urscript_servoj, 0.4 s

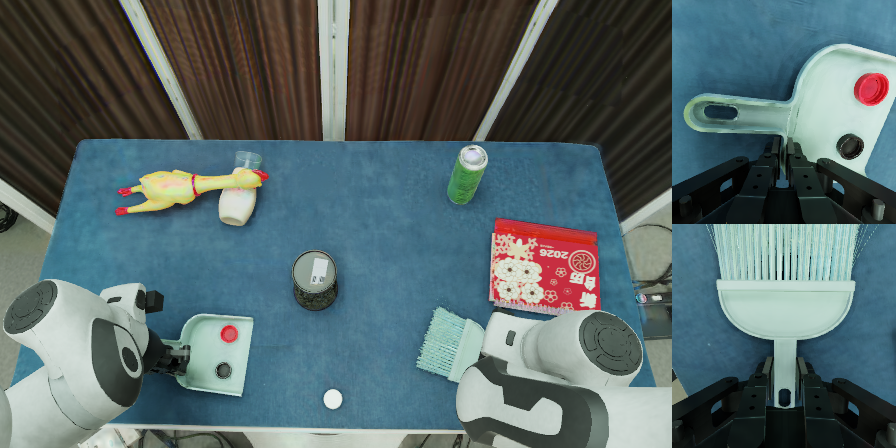R joints -40 4 28 -170 2 175 -129, 312 -308 23, 2 4 -100, 94 -35 1, 19. L joints 12 0 -9 -168 -32 157 -19, 283 261 31, -12 -21 -97, 16 -97 19, 5. Camera 221 -31 873, 38 3 -93, 4 -100 -1
servoj([-0.6967, 0.0769, 0.4832, -2.9704, 0.0292, 3.0494, -2.2430]) # right
rq_move(197) # right
servoj([0.2179, -0.0052, -0.1517, -2.9363, -0.5505, 2.7484, -0.3389]) # left
rq_move(241) # left

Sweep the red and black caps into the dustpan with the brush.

servoj([-0.7076, 0.0636, 0.5044, -2.9719, 0.0624, 3.0396, -2.2642]) # right
rq_move(139) # right
servoj([0.2187, -0.0164, -0.1539, -2.9418, -0.5553, 2.7468, -0.3359]) # left
rq_move(179) # left
